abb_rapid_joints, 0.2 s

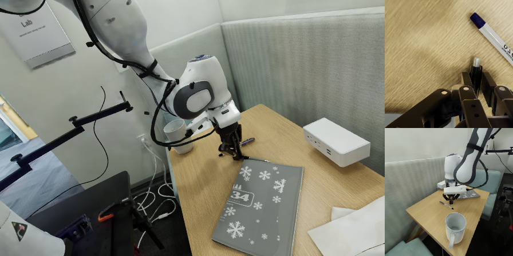R joints 21 46 -5 -116 6 165 63, 542 153 13, 0 0 -100, 79 61 0, 18. Camera 375 -363 472, 11 87 -48, 87 -32 -37
MoveAbsJ [20.6,46.2,-4.7,-115.8,5.6,164.7,63.4], vmax, fine, tool0;
g_MoveTo 17.9;

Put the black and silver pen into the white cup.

MoveAbsJ [20.6,45.5,-4.7,-116.6,5.6,164.8,63.3], vmax, fine, tool0;
g_MoveTo 0.0;
